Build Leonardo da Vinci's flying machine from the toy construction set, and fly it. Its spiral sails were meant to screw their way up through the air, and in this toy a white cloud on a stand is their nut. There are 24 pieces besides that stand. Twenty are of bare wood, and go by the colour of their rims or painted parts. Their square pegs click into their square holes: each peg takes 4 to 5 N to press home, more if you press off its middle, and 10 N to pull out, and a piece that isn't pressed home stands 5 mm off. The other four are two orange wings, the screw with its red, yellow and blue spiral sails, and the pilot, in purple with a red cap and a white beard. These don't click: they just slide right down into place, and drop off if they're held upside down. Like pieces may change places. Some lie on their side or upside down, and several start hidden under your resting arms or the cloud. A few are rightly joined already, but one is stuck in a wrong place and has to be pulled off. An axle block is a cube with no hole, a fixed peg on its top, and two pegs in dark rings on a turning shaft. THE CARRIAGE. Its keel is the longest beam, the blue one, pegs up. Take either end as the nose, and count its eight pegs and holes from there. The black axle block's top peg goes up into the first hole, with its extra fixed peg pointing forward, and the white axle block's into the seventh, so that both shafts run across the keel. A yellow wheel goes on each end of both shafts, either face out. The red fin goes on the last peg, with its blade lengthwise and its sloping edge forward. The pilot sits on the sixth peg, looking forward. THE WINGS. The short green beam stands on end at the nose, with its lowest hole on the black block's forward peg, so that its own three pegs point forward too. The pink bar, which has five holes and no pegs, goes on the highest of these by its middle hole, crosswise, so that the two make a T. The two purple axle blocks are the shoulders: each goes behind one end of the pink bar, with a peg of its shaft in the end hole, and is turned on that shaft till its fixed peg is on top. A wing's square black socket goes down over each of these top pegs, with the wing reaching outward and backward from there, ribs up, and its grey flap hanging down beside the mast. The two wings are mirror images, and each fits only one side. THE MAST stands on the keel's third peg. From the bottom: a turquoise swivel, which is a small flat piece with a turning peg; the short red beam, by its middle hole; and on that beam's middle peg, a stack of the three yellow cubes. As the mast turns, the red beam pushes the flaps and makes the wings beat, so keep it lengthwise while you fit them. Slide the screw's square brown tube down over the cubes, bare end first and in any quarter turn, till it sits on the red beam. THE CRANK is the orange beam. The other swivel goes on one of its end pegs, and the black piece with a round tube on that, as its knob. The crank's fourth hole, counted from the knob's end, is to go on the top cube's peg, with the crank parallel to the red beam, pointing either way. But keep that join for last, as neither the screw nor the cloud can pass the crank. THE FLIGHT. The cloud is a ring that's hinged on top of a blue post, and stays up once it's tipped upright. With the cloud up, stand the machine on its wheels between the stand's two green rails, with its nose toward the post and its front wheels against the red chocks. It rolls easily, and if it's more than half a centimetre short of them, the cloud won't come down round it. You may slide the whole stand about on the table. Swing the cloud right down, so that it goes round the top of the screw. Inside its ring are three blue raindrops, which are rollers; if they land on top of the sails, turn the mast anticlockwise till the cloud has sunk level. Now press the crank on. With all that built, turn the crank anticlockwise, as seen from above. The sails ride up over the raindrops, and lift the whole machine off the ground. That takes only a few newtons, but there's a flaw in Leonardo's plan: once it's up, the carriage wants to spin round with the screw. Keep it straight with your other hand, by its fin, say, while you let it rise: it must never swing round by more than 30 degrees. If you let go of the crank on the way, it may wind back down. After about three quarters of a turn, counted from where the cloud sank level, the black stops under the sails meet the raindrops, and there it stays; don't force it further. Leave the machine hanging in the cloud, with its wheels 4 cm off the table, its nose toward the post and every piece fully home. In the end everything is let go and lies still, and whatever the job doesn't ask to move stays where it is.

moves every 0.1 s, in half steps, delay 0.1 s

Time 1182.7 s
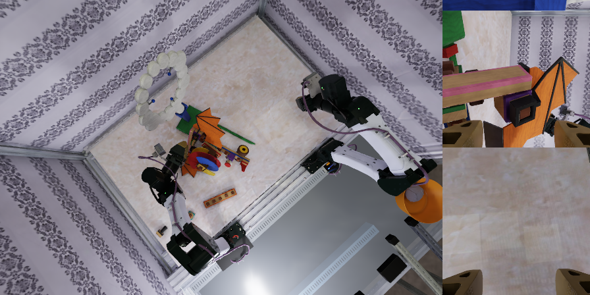C583 R582695326477582553584489553048 L460699277548513587508401511047

L480412465536502551500
L479412466536500551500
L476408469534500552500
L476404472535500555500
L475398477535500558500
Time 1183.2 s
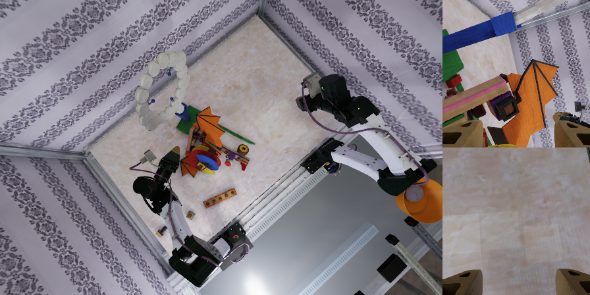C583 R582695326477582553584489553048 L452690272540512591536407496047

L473390480536498559500
L470382483537498562500
L470380486535498564500
L471378488534498565500
L472380487533498564500
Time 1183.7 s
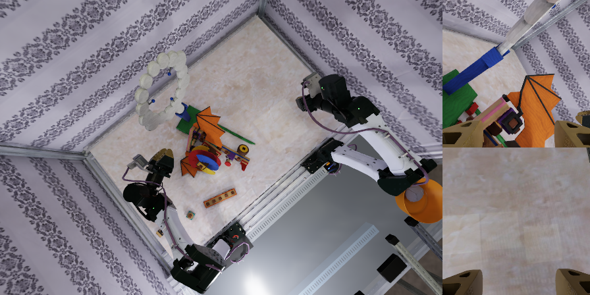C583 R582695326477582553584489553048 L446681270534510593560421486047

L473382488531496563500
L473384488531496563500
L474382494530496564500
L476380498530496564500
L482382506530498564500
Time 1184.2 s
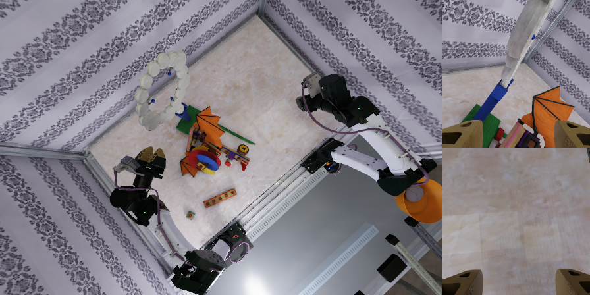C583 R582695326477582553584489553048 L438667270530507595584450477047

L485390511528500563500
L489404525525502557500
L493420536522504552500
L499450536514502536500
L508474531507502519500
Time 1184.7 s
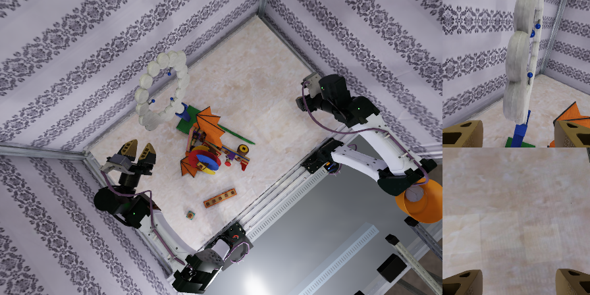C583 R582695326477582553584489553048 L434654274529503596594481472047

L515480526505502509500
L513472522505500507500
L512466520505500507500
L511464517505500507500
L511466512506502505500
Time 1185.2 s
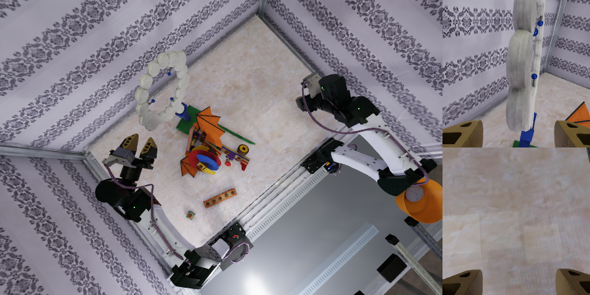C583 R582695326477582553584489553048 L435654279529504596595485472047

L509470508506502505500
L507470504506502505500
L507468504506502505500
L510466503506502505500
L510466503506502505500
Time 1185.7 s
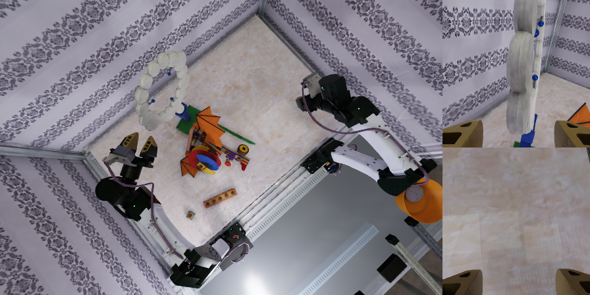C583 R582695326477582553584489553048 L435655279529504596595485472047

L509466502506502505500
L509466502506502505500
L510466503506502505500
L510466503506502505500
L509466502506502505500
L509466502506502505500
L510466503506502505500
L510466503506502505500
L509466502506502505500
L509466502506502505500
L510466503506502505500
L510466503506502505500
L509466502506502505500
L509466502506502505500
L510466503506502505500
L510466503506502505500
L509466502506502505500
L509466502506502505500
L509466502506502505500
R489506483497496495508 L510466503506502505500
R478512464493494489508 L509466502506502505500
R468520439490488481505 L509470502506502505500
R469524425491488474500 L509474502505502504500
R480524431492492469500 L509474502505502504500
R486520433497492469500 L509474502505502504500
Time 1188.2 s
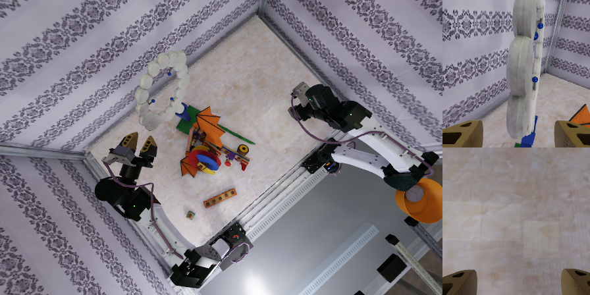C583 R574698316476585546576486564055 L435654279529504596595486472047

R487516434504490467500 L509474502505502504500
R491512443506492471500 L509474502505502504500
R491512445512490471500 L509476502
R490510447518488473500 L507484501
R493508455518490476500 L506490500
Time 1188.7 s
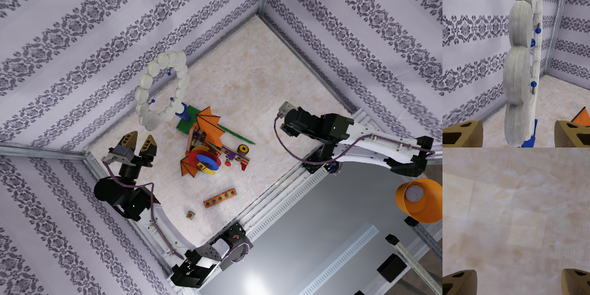C583 R566703300484588544559473576055 L436652280529503596595488471047

R490506455522488477500 L504490498
R489508454526486478500 L504492498
R491504464524488481500 L504492498
R487504463528486485500 L504490498
R485502462534486487500 L504492498
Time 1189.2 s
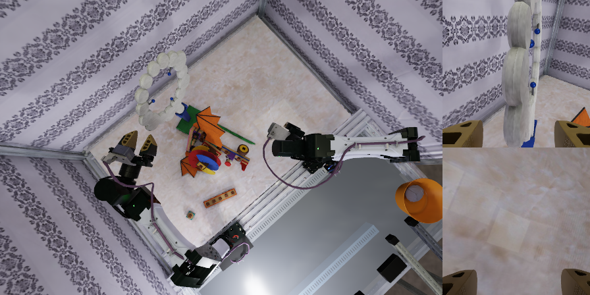C583 R561706288486585550544460580055 L436652280529503596595488471047

R487500466532486487500 L503492497
R484500463533486491500 L503490497
R478498464538486495500 L503492497
R480496468535488496500 L504492498
R477500465538488498500 L503490497
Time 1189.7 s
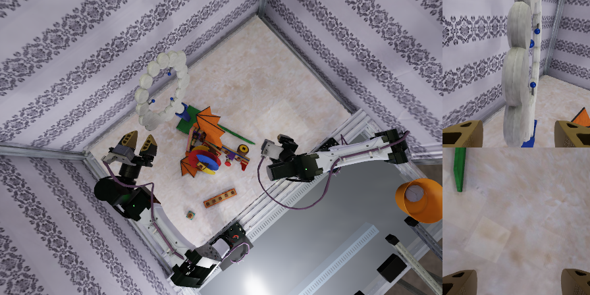C583 R555710277481579559530447580055 L436652280529503596595488471047

R473496464541488503500 L503492497
R474494465540486502500 L504492498
R471496463542486506500 L503492497
R466496463543486510500 L504492498
R467494465541488511500 L503490497
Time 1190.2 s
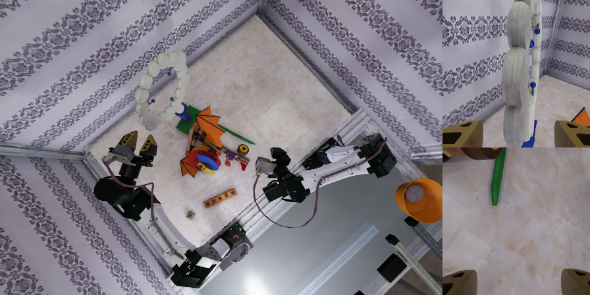C583 R548713266473568569522435573055 L436652280529503596595488471047

R462498461542486512500 L503492497
R457496458544488516500 L503492497
R458496460542486515500 L504490498
R462496468541488513500 L503492497
R467490480539490512500 L503492497
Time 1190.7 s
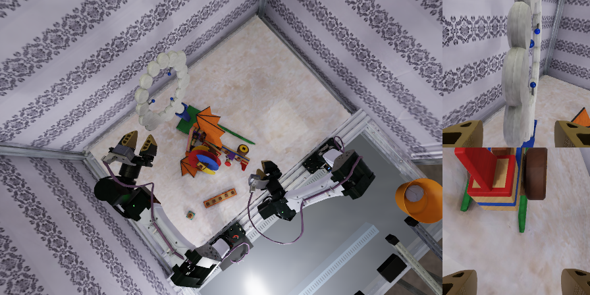C583 R539718255462553576521425562055 L436652280529503596595488471047

R470488486535492511500 L504492498
R476488488533492507500 L503492497
R484486491530492504500 L503490497
R493484496527492502500 L503492497
R495486503527494499500 L504492498
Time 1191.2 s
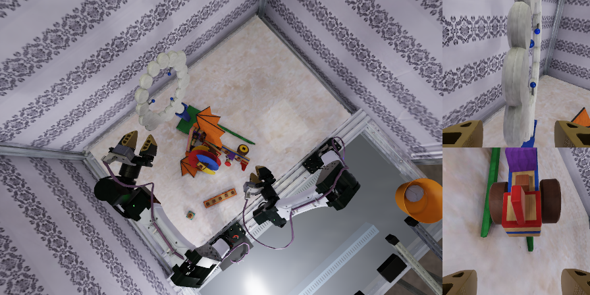C583 R533720250457542580527421556055 L436652280529503596595488471047

R494488508525494498500 L503492497
R489490509525496498500 L503492497
R488492511525496498500 L503490497
R487494513525496498500 L503492497
R491492514524496496500 L503490497
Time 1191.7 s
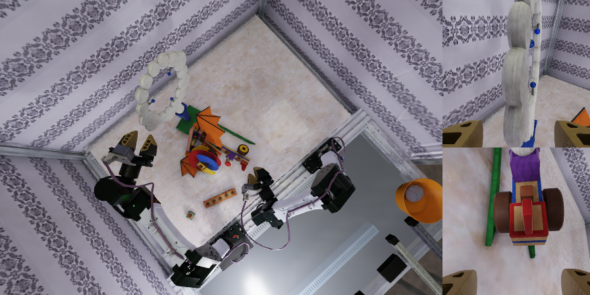C583 R531721249455538581528420553055 L436652280529503596595488471047

R497488513522496495500 L504490498
R498486512519498495500 L503492497
R500486513519498495500 L503490497
R501488514521498494500 L503492497
R503488515521496494500 L503492497
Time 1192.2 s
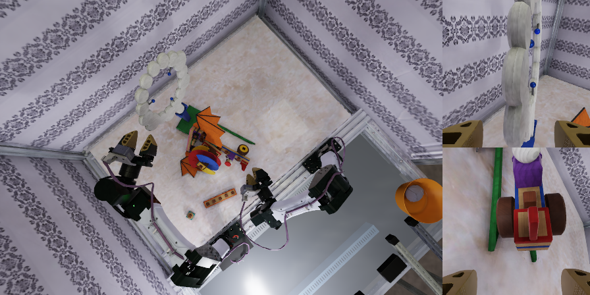C583 R529721249454536581529420552055 L436652280529503596595488471047

R503488515519496493500 L504492498
R503488515519496493500 L504492498
R503490515519496493500 L503490497
R503488515519496493500 L503490497
R503488515519496493500 L503492497
R503488515519498493500 L503492497
R503490515519498493500 L503492497
R503488515519496493500 L503490497
R503488515519496493500 L503492497
R503488515519496493500 L503492497
R503490515519498493500 L504492498
R503490515519496493500 L503490497
R504492514518498491500 L503492497
R504492514516498493500 L504492498
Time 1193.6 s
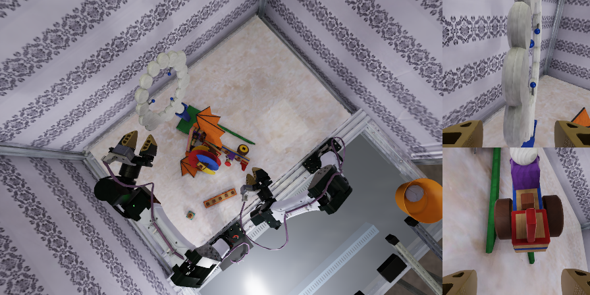C583 R529721249454534582529419551055 L436652280529503596595488471047

R505492512516498493500 L503492497
R505494512515498492500 L503492497
R505494512515498492500 L503492497
R505494512515498492500 L504492498
R505494512515498492500 L503492497
R505494512515498492500 L503492497
R509486518522498490500 L503492497
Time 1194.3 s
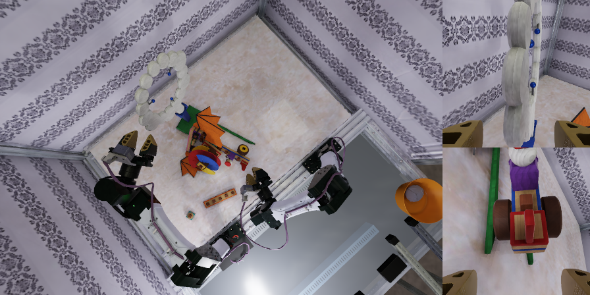C583 R529720249453533582529418550055 L436652280529503596595488471047

R510478519526496488500 L504492498
R507480516519498490500 L504492498
R504484511512498495500 L503492497
R500494506503500500500 L503492497
R498502499499502502500 L503492497
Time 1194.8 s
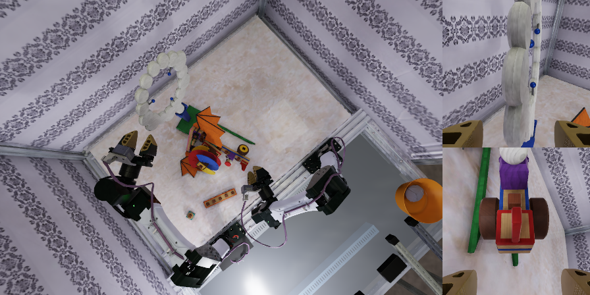C583 R530719251454528584524413543055 L436652280529503596595488471047

R497508497495502503500 L504492498
R498508496492502504500 L503492497
R498508496492502504500 L503492497
R498508499493502502500 L503492497
R500506497 L504492498
R501506498 L504492498
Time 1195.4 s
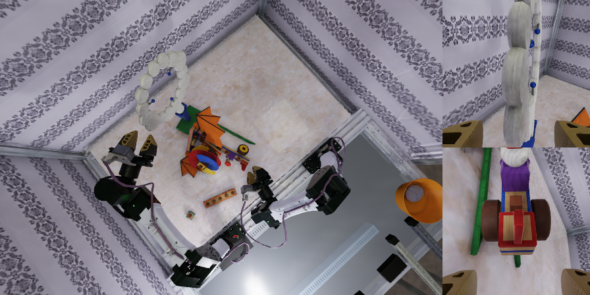C583 R530719251453528584525414544055 L436652280529503596595488471047

R501506498 L503492497
R501506498 L503492497
R503506500 L503492497
R501506498 L503492497
R501506498 L503492497
R501506498 L504492498
R501506498 L503492497
R501506498 L503492497
R501506498 L503492497
R502504501 L501492498
L503492497
L503492497
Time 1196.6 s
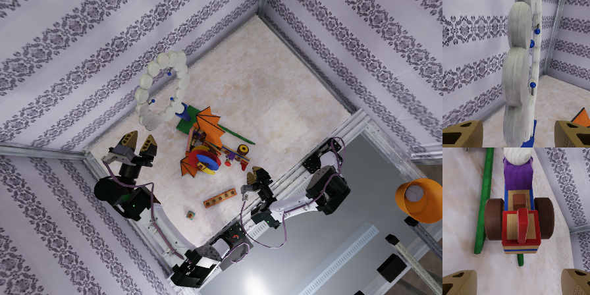C583 R530720251454530583526414545055 L436652280529503596595487471047

L501492498
L504492498
L504492498
L503492497
L501492498
L504492498
L504492498
L504492498
L504492498
L501492498
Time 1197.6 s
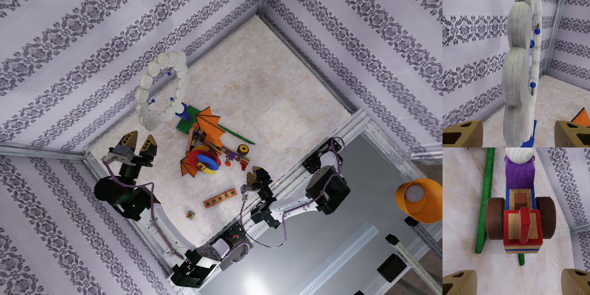C583 R530720251454530584525414545055 L436652280529503596595487471047

L501492498
L501492498
R491500514 L501494498
R484502526 L501492498
R476504538 L503494500
R470500532 L503492500
R469498524499494504500 L501494498
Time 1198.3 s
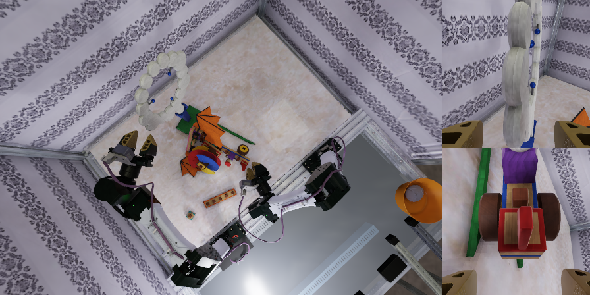C583 R529722257457532584524414545055 L436652280529503596595487471047

R472494508500492506500 L501492498
R475494505502492507500 L501494498
R473492504502494510500 L501492498
R477492509502496510500 L501494498
R477488509502498510500 L503492497
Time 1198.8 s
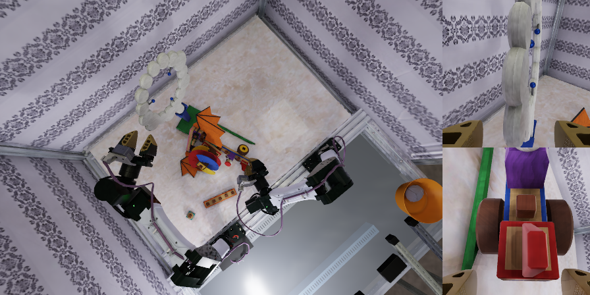C583 R527725261456534583522414546055 L436652280529503596595487471047

R477486509502498510500 L501494498
R478486508504498511500 L501494498
R482488509504498511500 L501494498
R483486504504498511500 L501494498
R486482498502498510500 L501494498
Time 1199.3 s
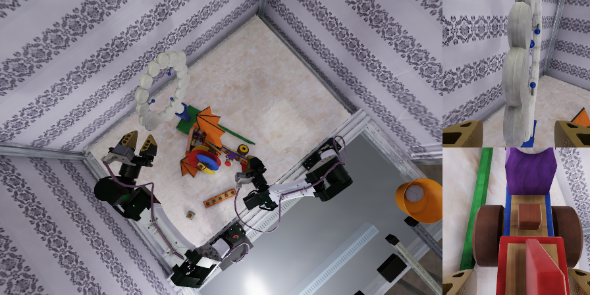C583 R525726263456534583522414547055 L436652280529503596595487471047

R487480497504498511500 L501494498
R488480498504498511500 L501494498
R488480498504498511500 L501494498
R490480497502498510500 L501494498
R490480497502498510500 L501494498
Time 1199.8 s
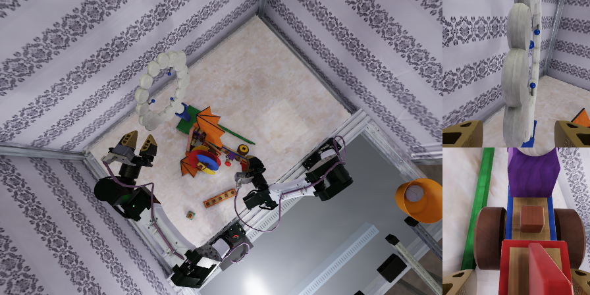C583 R525726263455534583521414547055 L436651280529503596595488471047

R491482498502500510500
R491482498502500510500
R491484498502500510500
R491482498502500510500
R491484498502500510500
R491484498502500510500
R491484498502500510500
R491484498502500510500
R491484498502500510500
R491484498502500510500
R491486498502500510500
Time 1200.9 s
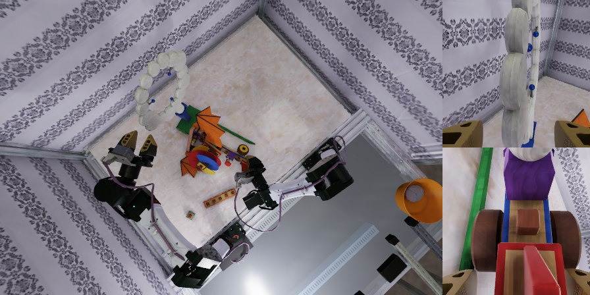C583 R524725263455533583522414546055 L436651280529502596595488471047

R494488498502500507500
R494492498
R495494496
R495494496
R495494496
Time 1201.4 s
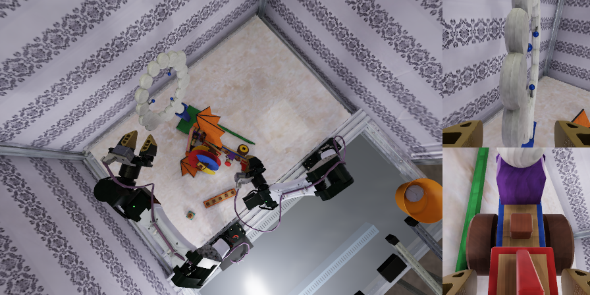C583 R524724263454531583523414545055 L436651280529502596595488471047

R495494496
R495494496
R495496496
R495494496
R495496496
R495496496
R495496496
R495496496
R495494496
R495496496
R495496496
R495496496
R495496496497500503460
R495496496497500503460
R495496496497500503464
R495498496497500503470
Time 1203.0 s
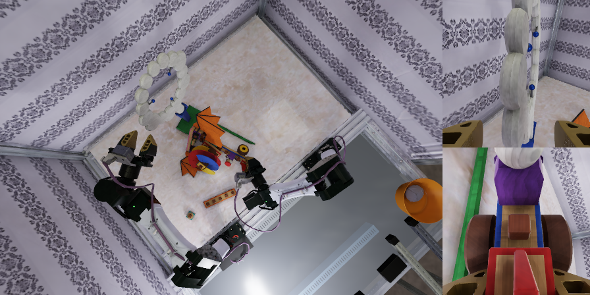C583 R524724263454531583523414545031 L436651280529502596595488471047

R495498496497500503470
R497498497497500503470
R495496496
R495496496
R497498497
R497498497
R497498497
R497498497
R497498497
R495496496
R497496497
R497498497
R497498497
R497498497
R497496497
R497498497
R497498497
R497498497
R497498497
R497496497
R497498497
R497498497
R497498497
R497498497
R497498497
R498498499
R498498499
R500498500496500502490
R502500501493500502490
R500500500484500507490
R498500499478498510490
R500502497473496514490
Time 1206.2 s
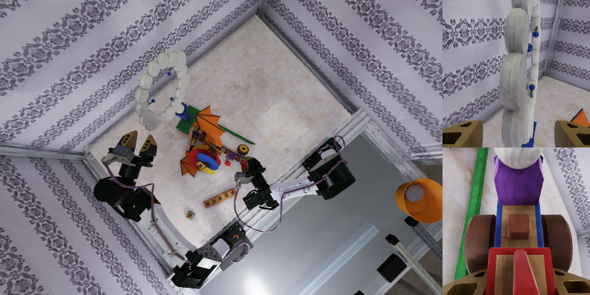C583 R524723263454535581526418550031 L436651280529502596595488471047

R498504493469496516490
R493506489462494518490
R490508487458494519490
R489510485456492521490
R489510483455490520490
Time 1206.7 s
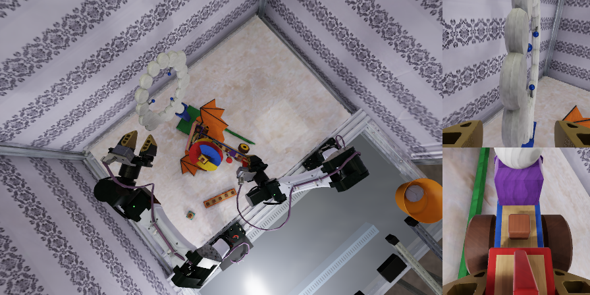C583 R524722264450545574533431564031 L436651280529502596595488471047

R489512483455490520490
R489512483455488520490
R489512483455486520490
R487512481454486521490
R485512480456484521490
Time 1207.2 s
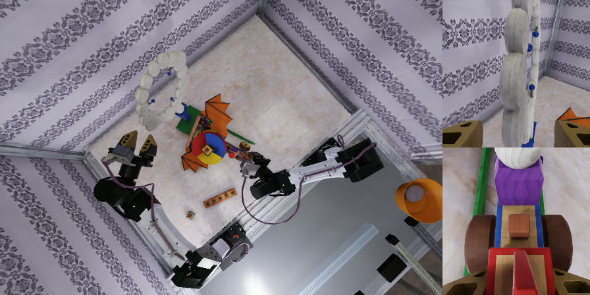C583 R526722267444556561542455579031 L436651280529502596595488471047

R484512479459484521490
R484512476465484517490
R482510475469482516490
R482508472474482512490
R482508469477482512490
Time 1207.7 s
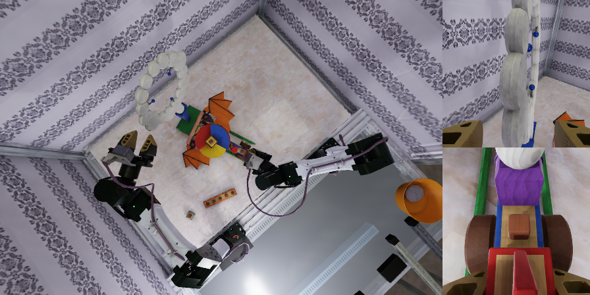C583 R526723268439559553545470584031 L436651280529502596595488471047

R481508466482482509490
R481506466484484507490
R481504466486484507490
R481504466486484507490
R481504466486484507490
R481504466486484507490
R481504466486484507490
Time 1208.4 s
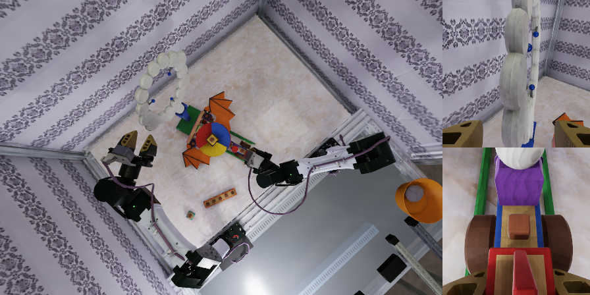C583 R527723269438560551545474585031 L436651280529502596595488471047

R481504466488484505490
R482504469488484505490
R482502469489484504490
R482502469489484504490
R482500469490484502490
